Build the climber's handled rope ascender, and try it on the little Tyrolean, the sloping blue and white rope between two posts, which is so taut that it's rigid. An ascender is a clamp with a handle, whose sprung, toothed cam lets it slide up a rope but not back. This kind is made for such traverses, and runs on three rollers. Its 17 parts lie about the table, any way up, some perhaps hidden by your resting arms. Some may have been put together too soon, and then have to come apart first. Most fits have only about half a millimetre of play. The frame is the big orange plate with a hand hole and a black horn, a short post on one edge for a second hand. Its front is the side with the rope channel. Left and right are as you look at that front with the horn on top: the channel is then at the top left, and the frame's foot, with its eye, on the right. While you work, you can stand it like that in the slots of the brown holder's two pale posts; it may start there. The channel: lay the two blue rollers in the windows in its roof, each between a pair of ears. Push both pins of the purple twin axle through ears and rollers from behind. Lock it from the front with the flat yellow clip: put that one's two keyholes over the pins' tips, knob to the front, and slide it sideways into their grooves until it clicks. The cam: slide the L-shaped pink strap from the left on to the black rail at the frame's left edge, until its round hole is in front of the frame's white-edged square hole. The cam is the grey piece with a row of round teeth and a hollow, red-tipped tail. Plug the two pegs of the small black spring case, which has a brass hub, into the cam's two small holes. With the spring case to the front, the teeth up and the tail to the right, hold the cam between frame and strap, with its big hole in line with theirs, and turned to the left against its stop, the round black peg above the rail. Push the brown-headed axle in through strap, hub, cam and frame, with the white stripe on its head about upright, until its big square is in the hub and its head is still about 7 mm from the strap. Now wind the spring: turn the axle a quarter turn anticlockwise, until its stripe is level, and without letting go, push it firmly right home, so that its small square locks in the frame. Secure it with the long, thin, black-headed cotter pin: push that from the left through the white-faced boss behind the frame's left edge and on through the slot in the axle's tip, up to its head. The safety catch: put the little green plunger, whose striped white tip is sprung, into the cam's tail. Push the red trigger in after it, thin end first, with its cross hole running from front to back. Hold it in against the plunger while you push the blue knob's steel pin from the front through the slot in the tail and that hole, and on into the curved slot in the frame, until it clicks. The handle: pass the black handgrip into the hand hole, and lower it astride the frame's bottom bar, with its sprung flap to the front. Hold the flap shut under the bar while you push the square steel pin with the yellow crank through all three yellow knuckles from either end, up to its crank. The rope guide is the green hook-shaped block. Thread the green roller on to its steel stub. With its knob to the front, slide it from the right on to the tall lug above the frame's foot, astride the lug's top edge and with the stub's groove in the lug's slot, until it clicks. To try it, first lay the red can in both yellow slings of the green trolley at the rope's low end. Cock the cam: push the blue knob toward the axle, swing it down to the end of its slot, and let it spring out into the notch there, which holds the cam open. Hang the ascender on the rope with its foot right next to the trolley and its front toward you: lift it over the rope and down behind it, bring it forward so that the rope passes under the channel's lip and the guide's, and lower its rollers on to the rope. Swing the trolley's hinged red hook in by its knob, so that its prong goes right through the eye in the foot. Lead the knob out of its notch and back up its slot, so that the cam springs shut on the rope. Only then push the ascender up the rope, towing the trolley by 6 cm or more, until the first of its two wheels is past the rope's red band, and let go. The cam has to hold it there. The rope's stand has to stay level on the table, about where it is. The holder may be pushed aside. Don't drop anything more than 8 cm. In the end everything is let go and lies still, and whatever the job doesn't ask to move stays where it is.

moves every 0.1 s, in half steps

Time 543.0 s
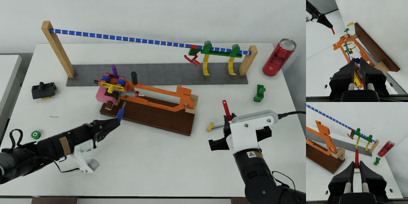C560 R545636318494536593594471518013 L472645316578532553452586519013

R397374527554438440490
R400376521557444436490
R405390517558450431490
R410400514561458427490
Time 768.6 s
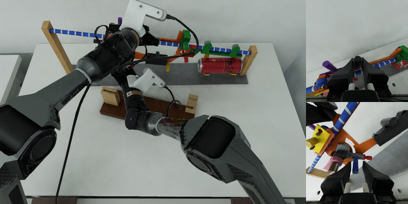C560 R472650372476515596558582502029 L487622388516550585595517472018

R498492501
R500492500
R500490500
R500492500
R500492500
R500492500
R500492500
R500492500
R500494500
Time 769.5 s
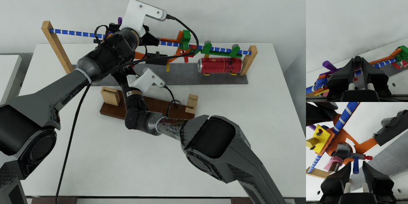C560 R472650372476515596557582502029 L487622388516550585595517472018

R500496500
hold
hold
hold
R500500500500502500477
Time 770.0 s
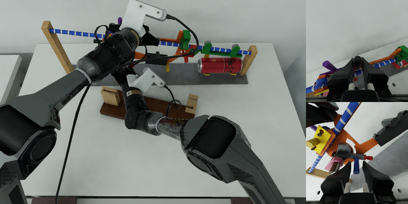C560 R472649372476515596557582502023 L487622388516550585595517472018

R500500500500502500477
R500500500500502500489
R500500500499502498494
R500500500499500498494
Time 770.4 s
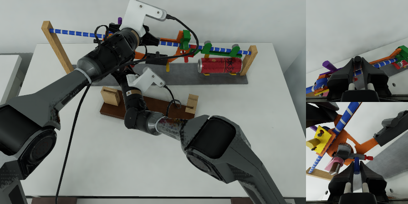C560 R472649372476515596557582502013 L487622388516550585595517472018

R500500500500500500494
hold
hold
R495490498503502501490
R489482497506502503490
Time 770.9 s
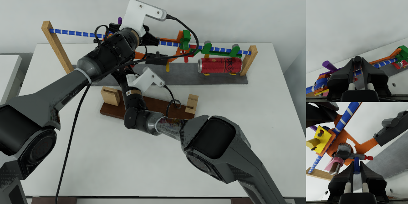C560 R472649372476515596557582501013 L487622388516550585595517472018

R486482496505502502490
R486482494
R488482495
R489484497
